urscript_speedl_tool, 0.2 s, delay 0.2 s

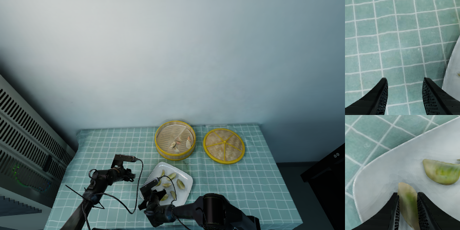R -137 916 265, -21 79 58, 87 -13 48, 18. L -260 814 336, 7 89 45, 99 1 -16, 36. Camera 950, -2 75 66, 100 3 0

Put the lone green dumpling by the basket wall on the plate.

speedl(in_tool([0.000, 0.000, 0.000, 0.02, 0.00, 0.00]), a=5) # right
rq_move(164) # right
speedl(in_tool([0.000, 0.000, 0.000, 0.00, 0.00, 0.00]), a=5) # left
rq_move(162) # left
